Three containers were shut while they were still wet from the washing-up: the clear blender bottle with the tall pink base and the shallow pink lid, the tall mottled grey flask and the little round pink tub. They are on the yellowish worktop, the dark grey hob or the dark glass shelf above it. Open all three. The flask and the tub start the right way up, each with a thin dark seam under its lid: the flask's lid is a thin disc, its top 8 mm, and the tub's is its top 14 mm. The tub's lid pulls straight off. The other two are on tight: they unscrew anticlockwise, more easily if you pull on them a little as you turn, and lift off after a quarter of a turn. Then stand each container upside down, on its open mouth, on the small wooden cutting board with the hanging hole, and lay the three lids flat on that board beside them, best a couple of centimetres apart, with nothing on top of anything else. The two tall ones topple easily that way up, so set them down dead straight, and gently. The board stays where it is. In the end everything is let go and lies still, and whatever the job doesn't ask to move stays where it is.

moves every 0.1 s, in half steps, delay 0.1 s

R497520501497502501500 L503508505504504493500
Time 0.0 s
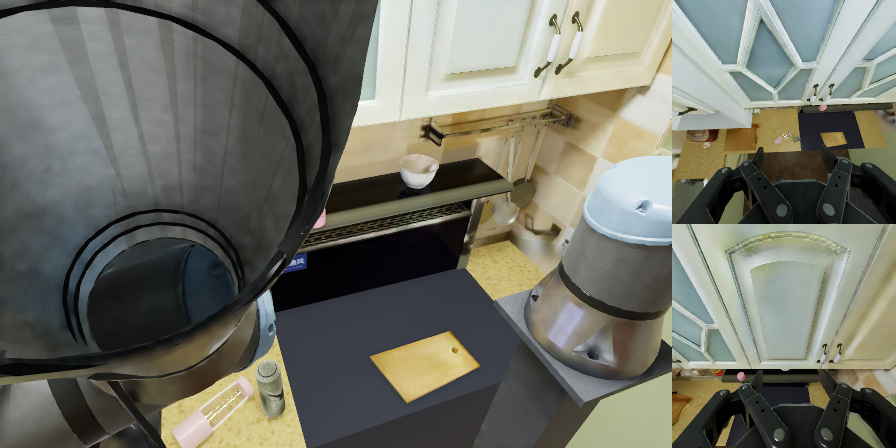C537 R602502445474554580595499532087 L423505384486589544595499531087

R494540504494502500500 L504516508508506484500
R489574507489504501500 L509530518515514469500
R486604510485506501500 L513540523518518458500
R480642515478508503500 L522554535525526443500
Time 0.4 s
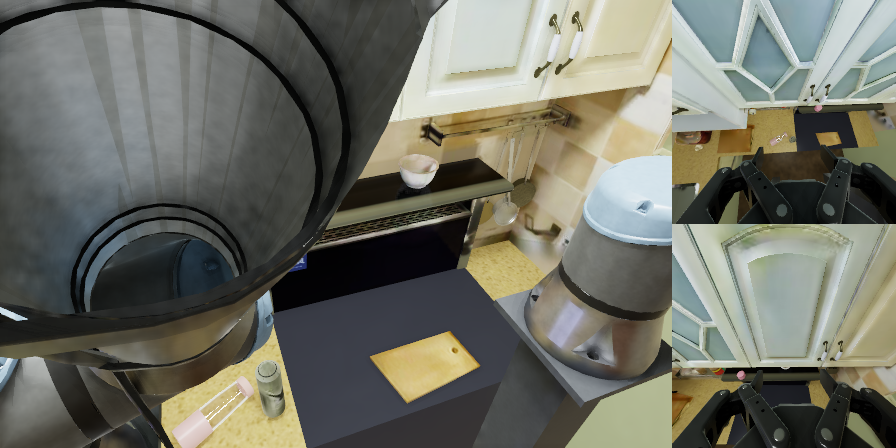C537 R601506446474556579595500531087 L424507385493588546596493528087

R476672515473510504500 L528564543531534432500
R471698518470512502500 L533572551538538424500
R469716517468514502500 L535576554543540417500
R467726516466516501500 L534582556550538413500
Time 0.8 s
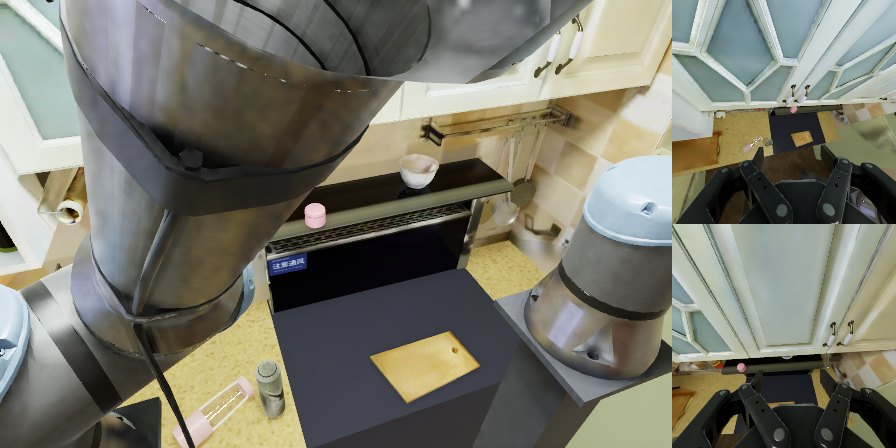C537 R598529448477565573596505527087 L428516390528579555592461510087

R465730516464516501500 L532586555553534410500
R464732513462518500500 L535598552560528410500
R462734513462518500500 L536608550563520413500
R461734510462518500500 L549618550565510420500
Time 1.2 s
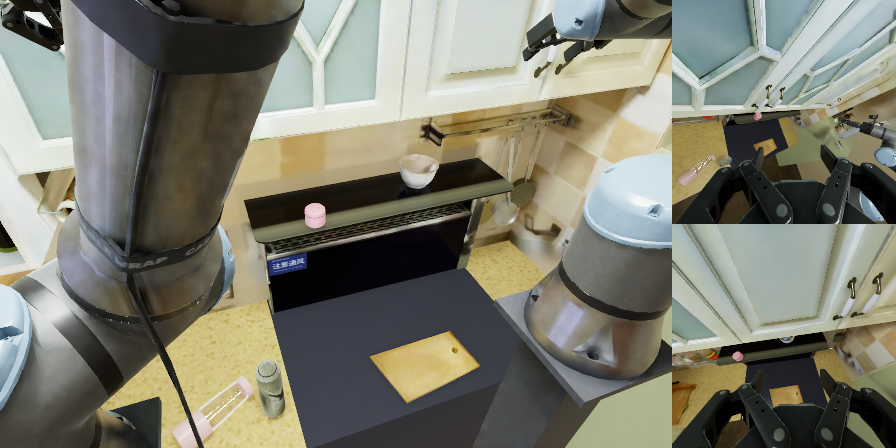C537 R595553450481574565598508520087 L433526396559553561574433487087

R461734508462518500500 L559626551562500428500
R460734506461518497500 L578634564553484442500
R461734504461518497500 L594642578546472452500
R459734503461520495500 L589626581530466468500
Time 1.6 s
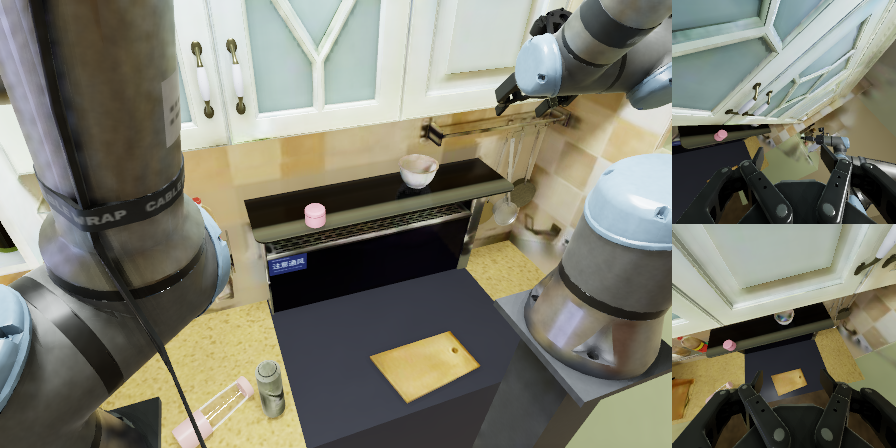C537 R590581452485583553599510511087 L440541403571515568549420466087

R468678500472516497500 L580620575512466483500
R468680500472516497500 L581628586497462495500
R468682500473516497500 L581648597482460511500
R464700501472518497500 L584668608471456524500
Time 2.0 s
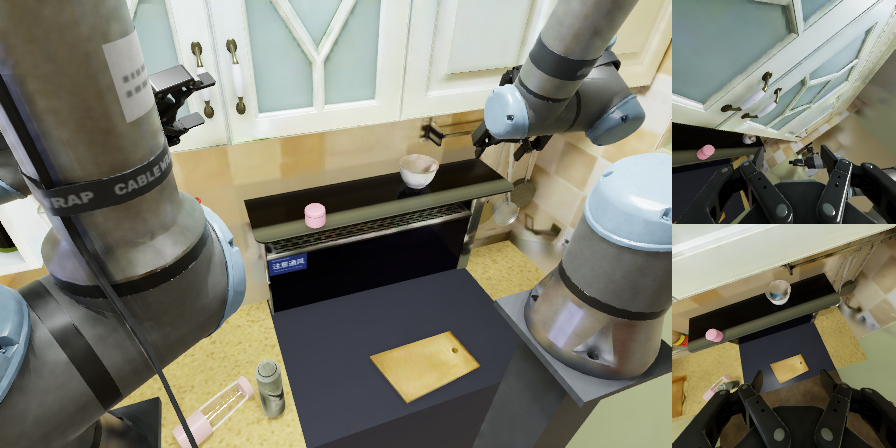C537 R586606452490590542599510502087 L450554413562500579545418465087

R460716499472518497500 L588688610462454538500
R458726499470520494500 L589700606458454549500
R457730496472520495500 L591704598458454562500
R458732494472520495500 L592704590459456571500
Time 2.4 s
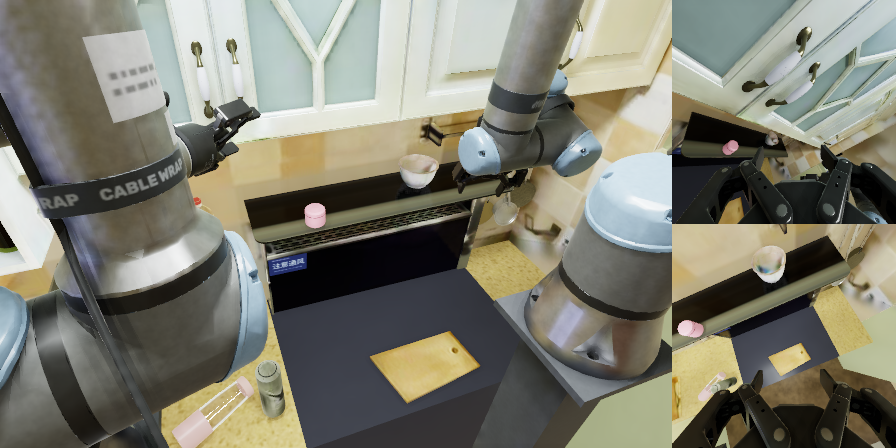C537 R581631452494595531599508494087 L460575427544518588560421486087

R458734492474520496500 L595702587468462576500
R458734492476520496500 L597698583474468578500
R459734490476520496500 L592698584484478573500
R459734490479520495500 L585700586490486566500
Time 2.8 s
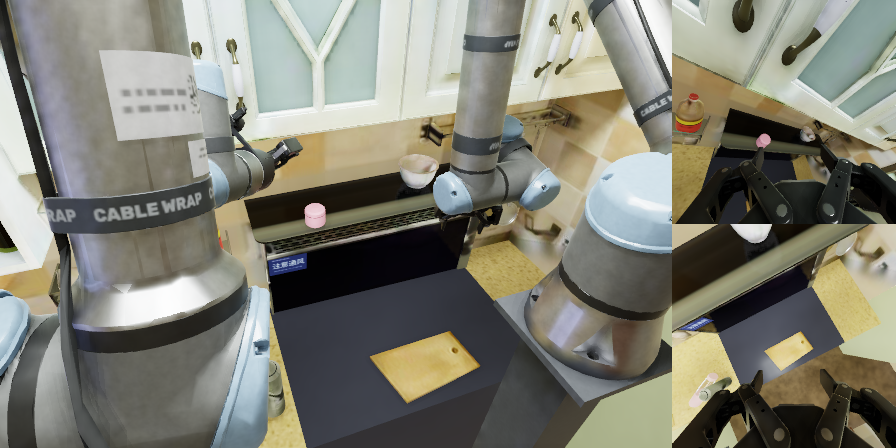C537 R576658452498598521599505484087 L471600438520541589581442509087

R461722491480520496500 L573704590495492559500
R463710490482518496500 L563706595499496552500
R468678489486516497500 L554708598500498551500
R474650489488514498500 L544708601502496549500
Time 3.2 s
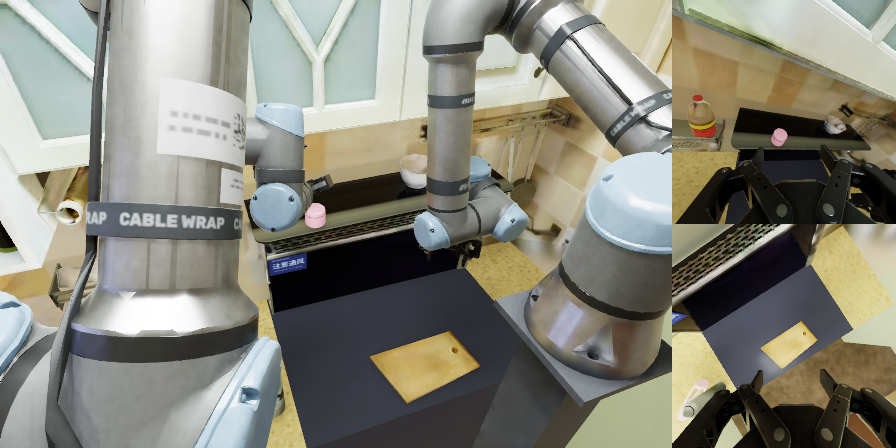C537 R571685451501599513597502476087 L480624449504547588593465514087

R482604492492510497500 L540698596504494550500
R487566494494506498500 L535686590506490551500
R493538496 L535658573507486547500
R497518497 L533634560506484544500
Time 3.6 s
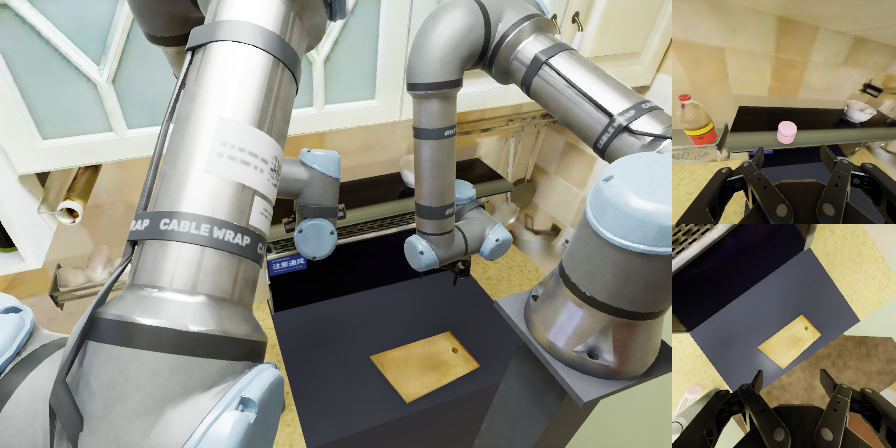C537 R569699450502600509596500472087 L485648461493546589598485516087

R498510499 L525592538506488532500
R498506499 L518558523504492520500
R500504500 L509532511503496511500
L504516506500498506500
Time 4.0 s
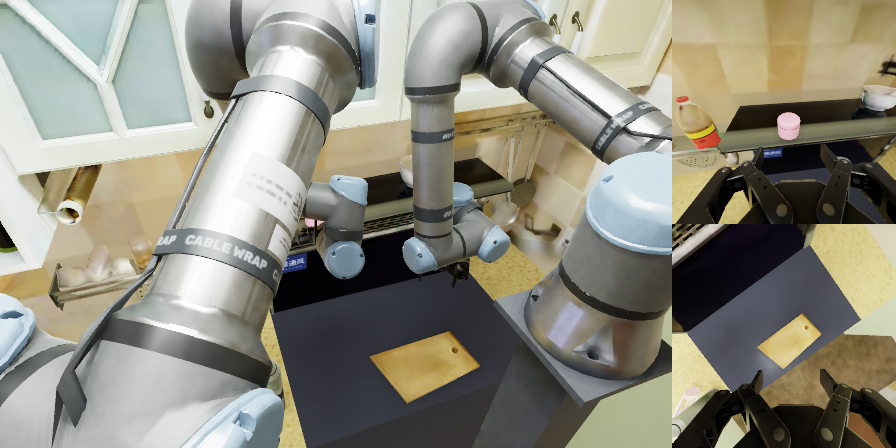C537 R568701450503600508596500471087 L488660466482542589598498521087

L503508503
L501504503
hold
hold
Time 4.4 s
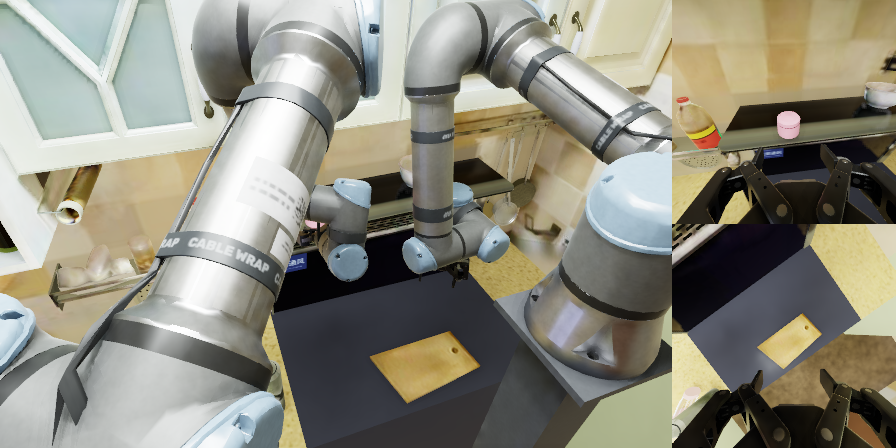C537 R568701450503600508596500471087 L488662467480541589598500522087

hold
L499508516
L494512530
L487524557
L480532580
L474542603
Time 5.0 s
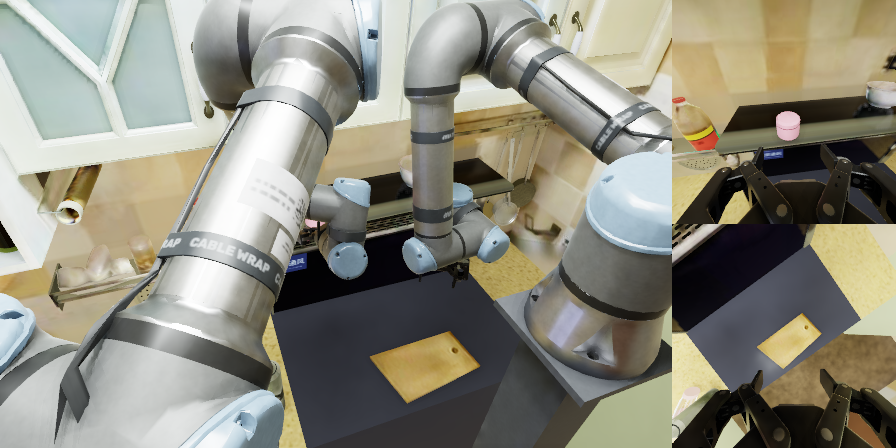C537 R568701450503600508596500471087 L488663470480541589598501522087

L471550619
L471550617
L474548609
L476540589
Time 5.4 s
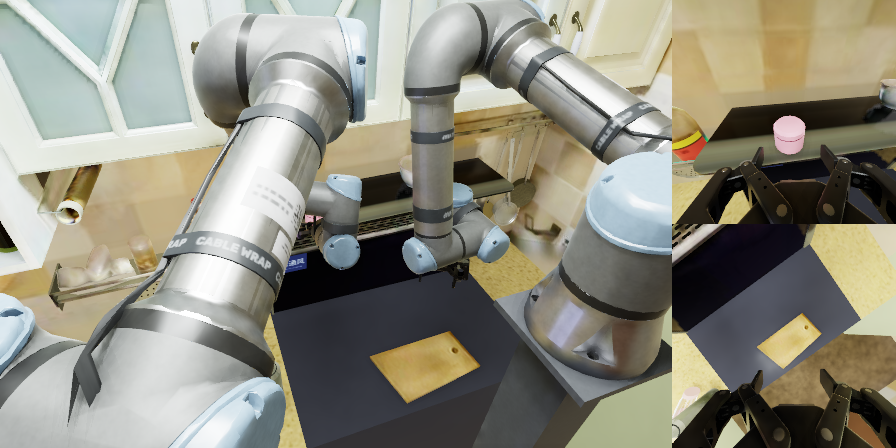C537 R568701450503600508596500471087 L485668483480541589598501522087

L480532571
L486522548
L490514530
L494508517501500498460
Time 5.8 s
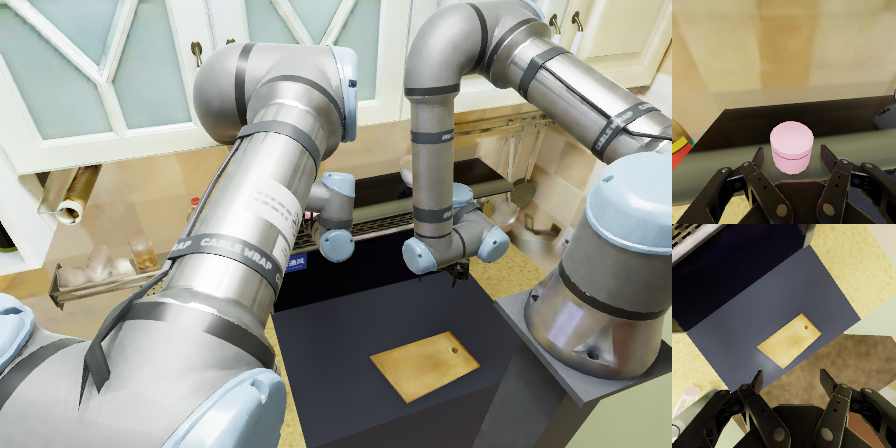C537 R568701450503600508596500471087 L482673492480541589598501522087

L497504509500500500460
L498502506500500500460
hold
L497502501500500500460
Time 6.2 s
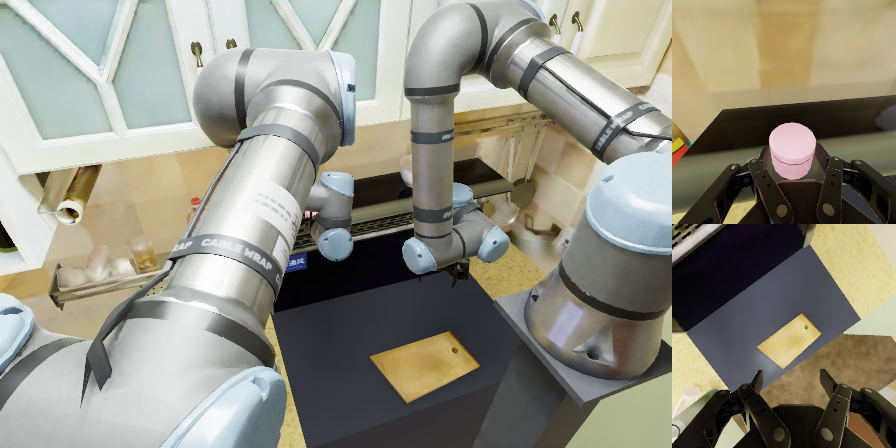C537 R568701450503600508596500471087 L482673494480541589598500521067

L497502501500500500460
L497502501500500500460
L498502499500500500460
R500500500500500500492 L499482496
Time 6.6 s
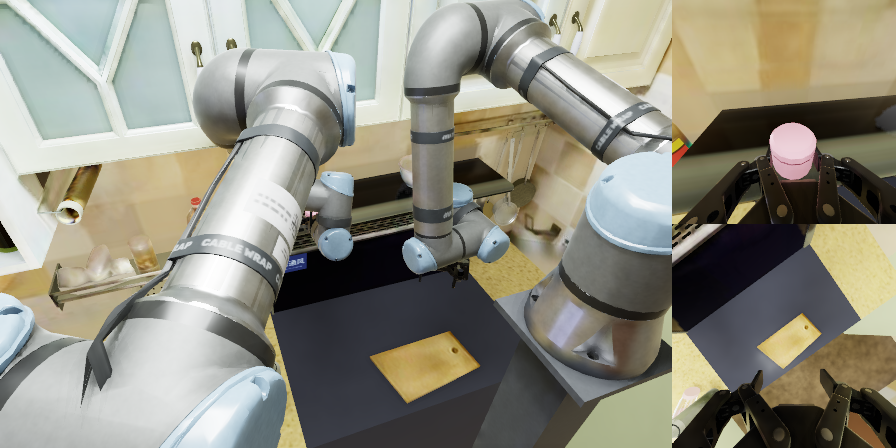C537 R568701450503600508596500471087 L482673494480541589598500521059

R500500500500500500492 L501464492
R500500500500500500492 L511450466498508499490
L523440444496516499490
L545458403488528498490
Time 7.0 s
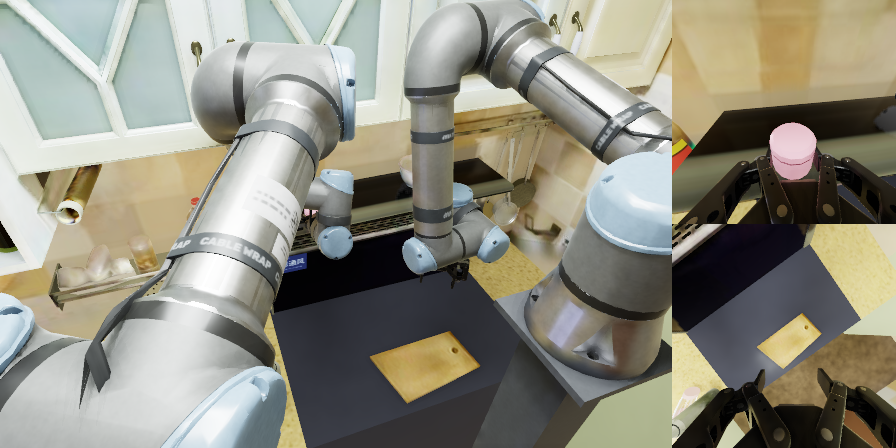C537 R568701450503600508596500471080 L482671492481542589598501521059

L563480369483538501490
R485502499499502502500 L579518347474548502490
R473504499499506504500 L590550334467554504490
R448508497496510505500 L584594349465554503490
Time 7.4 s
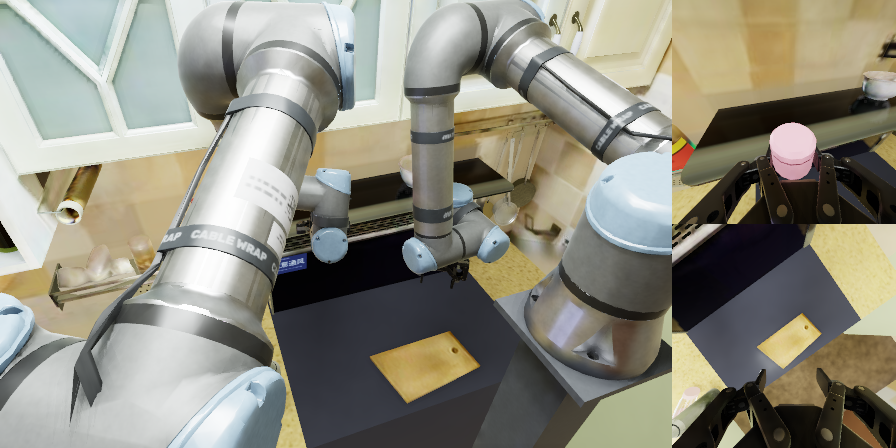C537 R568701450503600508596500471079 L489669479494548588600502506059

R429512497494514504500 L576630367465552505490
R406516496492518506500 L552666401469546504490
R390518495491522508500 L529696427475540504490
R367522493489526509500 L513712462487540502490
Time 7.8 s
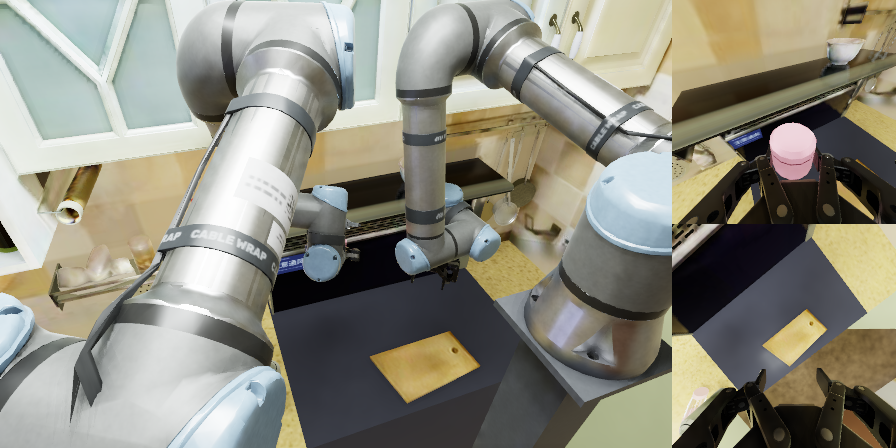C537 R561702450501600506594501466079 L498683463511560579599503484059

R351526492488530511500 L504720489497540501490
R336528491488534511500 L515702501509550497490
R328528491486536510500 L528682505521560494490
R328528491486536510500 L539654477523564493490
